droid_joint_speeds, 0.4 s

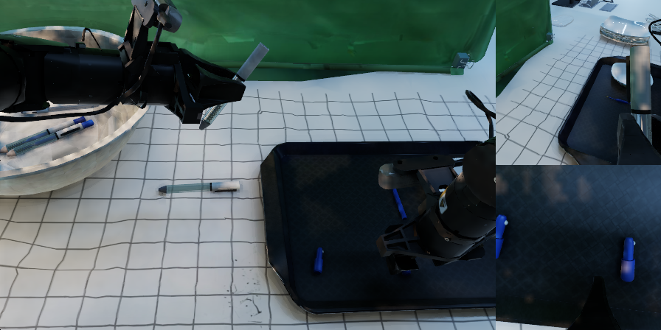R joints 24 92 -50 -3 43 16, 280 -187 47, 15 1 -99, 17 -98 1, 56. L joints -8 103 -70 -87 58 109, 412 57 220, 34 -89 -30, -92 -38 8, 13. Camera 9 48 518, 67 -3 -74, -1 -100 3

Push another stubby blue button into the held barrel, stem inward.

[0.01, 0.05, 0.09, -0.01, -0.15, 0.02, 0.72, 0.00, 0.00, 0.00, 0.00, 0.00, 0.00, 1.00]
